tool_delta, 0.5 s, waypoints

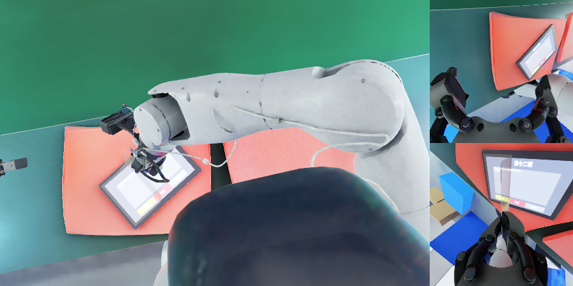R -167 787 59, -35 88 -33, 65 48 59, 0. L -484 778 71, 44 84 31, 88 -47 4, 120. Camera 958, 0 99 15, 100 0 0

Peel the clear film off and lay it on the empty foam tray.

R497404471503500499500 L500500500500500500501
